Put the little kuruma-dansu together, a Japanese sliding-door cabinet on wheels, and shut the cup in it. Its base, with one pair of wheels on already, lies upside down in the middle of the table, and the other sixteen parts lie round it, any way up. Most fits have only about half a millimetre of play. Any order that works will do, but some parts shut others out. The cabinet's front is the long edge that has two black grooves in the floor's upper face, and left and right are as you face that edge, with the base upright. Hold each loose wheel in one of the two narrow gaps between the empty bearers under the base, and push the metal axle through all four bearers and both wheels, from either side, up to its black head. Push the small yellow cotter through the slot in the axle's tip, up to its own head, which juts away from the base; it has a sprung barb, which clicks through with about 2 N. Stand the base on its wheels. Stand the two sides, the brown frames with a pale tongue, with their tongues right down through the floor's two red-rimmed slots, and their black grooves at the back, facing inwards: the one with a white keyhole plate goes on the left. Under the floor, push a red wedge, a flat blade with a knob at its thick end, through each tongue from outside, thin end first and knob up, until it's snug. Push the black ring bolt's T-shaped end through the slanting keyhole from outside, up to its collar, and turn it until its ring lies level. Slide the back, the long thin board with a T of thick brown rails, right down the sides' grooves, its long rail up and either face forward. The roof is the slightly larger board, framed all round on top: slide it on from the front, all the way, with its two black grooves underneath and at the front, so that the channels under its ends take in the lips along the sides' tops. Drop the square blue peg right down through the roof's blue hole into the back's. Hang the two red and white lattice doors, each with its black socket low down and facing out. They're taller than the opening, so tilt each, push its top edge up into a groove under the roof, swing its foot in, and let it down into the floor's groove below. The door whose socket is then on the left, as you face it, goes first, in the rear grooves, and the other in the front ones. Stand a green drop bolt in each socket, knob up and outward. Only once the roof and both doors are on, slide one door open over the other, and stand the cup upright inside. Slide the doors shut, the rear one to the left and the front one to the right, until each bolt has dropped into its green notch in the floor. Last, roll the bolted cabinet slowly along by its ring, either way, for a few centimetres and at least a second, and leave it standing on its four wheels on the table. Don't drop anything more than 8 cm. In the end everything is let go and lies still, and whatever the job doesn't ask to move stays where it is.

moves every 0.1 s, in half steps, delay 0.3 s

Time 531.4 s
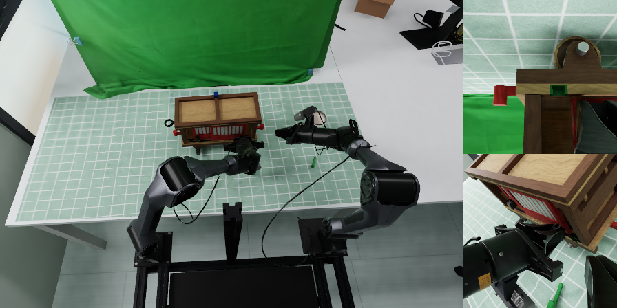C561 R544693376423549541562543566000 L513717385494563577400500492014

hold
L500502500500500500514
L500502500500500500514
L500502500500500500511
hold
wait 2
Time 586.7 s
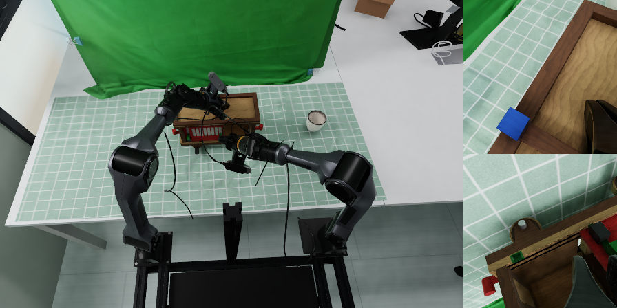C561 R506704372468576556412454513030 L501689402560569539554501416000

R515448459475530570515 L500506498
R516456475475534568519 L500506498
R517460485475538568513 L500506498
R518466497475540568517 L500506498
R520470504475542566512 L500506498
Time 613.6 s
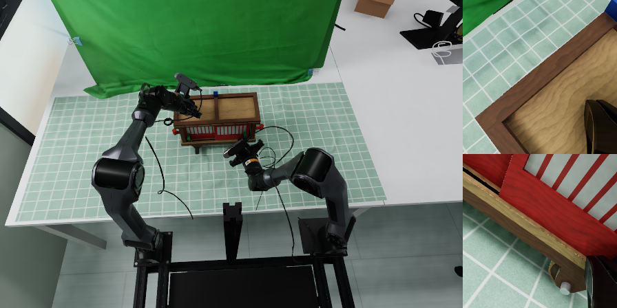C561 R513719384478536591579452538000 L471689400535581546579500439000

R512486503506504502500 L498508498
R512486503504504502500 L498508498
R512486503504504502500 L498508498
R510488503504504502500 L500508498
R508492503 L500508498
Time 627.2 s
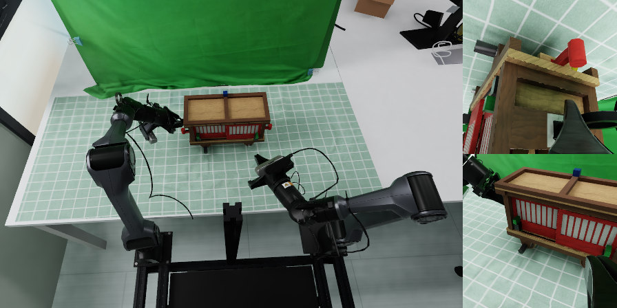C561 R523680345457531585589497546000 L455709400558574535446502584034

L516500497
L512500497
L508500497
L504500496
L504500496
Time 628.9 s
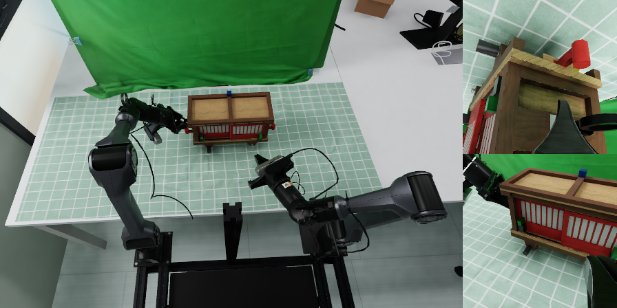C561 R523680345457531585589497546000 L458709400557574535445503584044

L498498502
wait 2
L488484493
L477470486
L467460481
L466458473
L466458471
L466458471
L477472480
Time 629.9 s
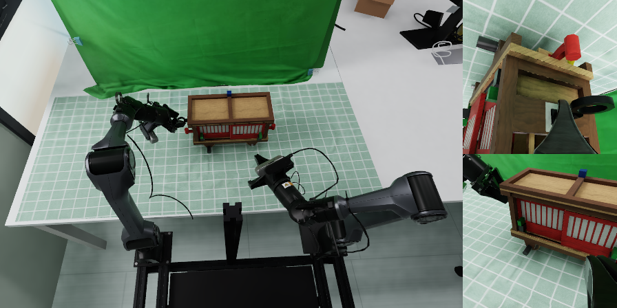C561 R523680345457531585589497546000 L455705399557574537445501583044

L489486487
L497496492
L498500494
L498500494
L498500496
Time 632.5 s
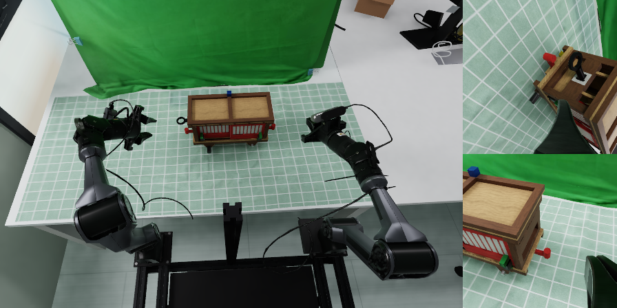C561 R569676375469549582593499536000 L438682375542572555540431560044

R557510442476508496500 L480496470536538559500
R529500462486504497500 L480496470534538559500
R508492481 L480498470531538561500
R496486494 L482500471529538562500
R494484498 L482502471529536562500
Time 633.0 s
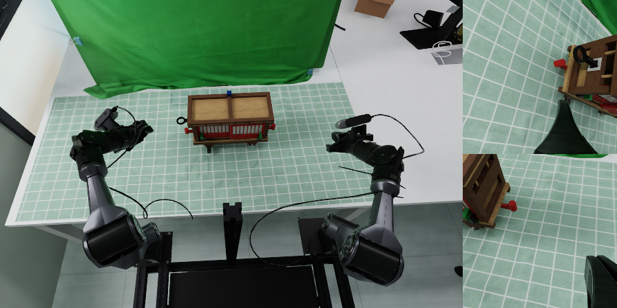C561 R588681363481567571596500526000 L434680366532571563580444522044

R492484497 L482504473525534560500
R492484497 L484504477524532556500
R494488500 L485504483518526548500
R496492500 L487504485517522543500
R498496500 L490502493512512527500
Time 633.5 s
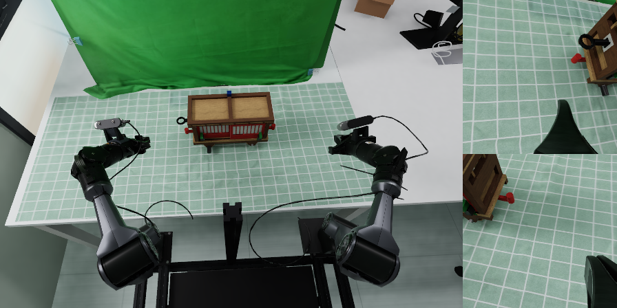C561 R589681363481568571596499527000 L432679360523569569597476492044

L490502499507504515500
L492502503
L494504506
L494504506
L494504506
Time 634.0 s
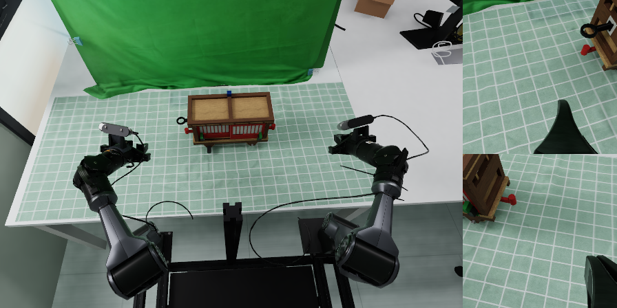C561 R588680362481567571596499527000 L431679357517568572597499478044

L496502504
hold
hold
hold
hold
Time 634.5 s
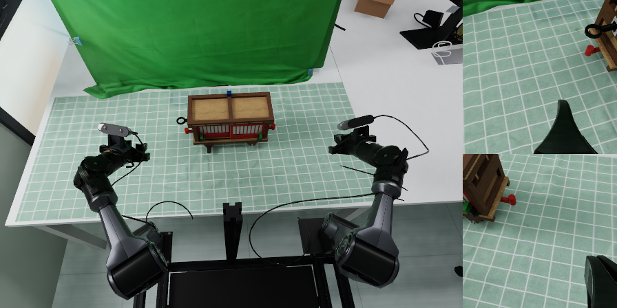C561 R588680362481567571596499527000 L430680357516567572598500479044

R500500500500500500540
R500500500500500500540
R500500500500500500533
R500500500500500500513
hold
hold
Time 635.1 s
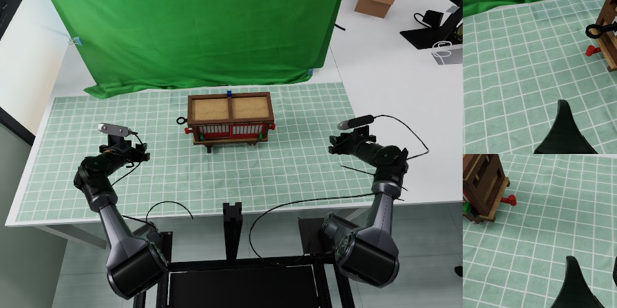C561 R588680362481567571596499527037 L430680357516567573598500479044

hold
hold
hold
hold
hold
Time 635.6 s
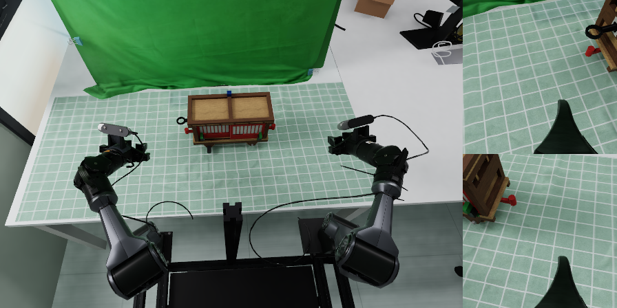C561 R588680362481567571596499527045 L430680357516567573598500479044

hold
hold
hold
hold
hold
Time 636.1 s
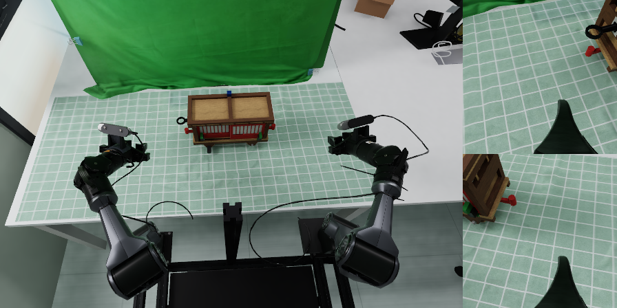C561 R588680362481567571596499527045 L430680357516567573598500479044

hold
hold
hold
hold
hold
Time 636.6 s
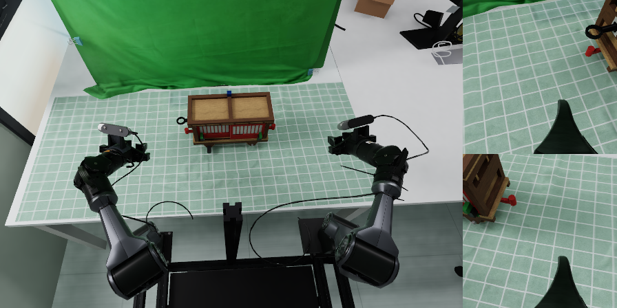C561 R588680362481567571596499527045 L430680357516567573598500479044

done
